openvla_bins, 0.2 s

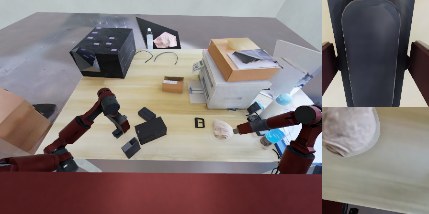R 423 117 663, -5 33 94, 99 -13 10, 92. L -234 129 771, 0 63 77, 75 51 -42, 56. Base. Head 0 51. Camera 731, 0 -63 -78

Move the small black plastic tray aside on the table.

128 128 128 128 128 128 254 108 106 146 127 129 129 42 128 128 128 128 128
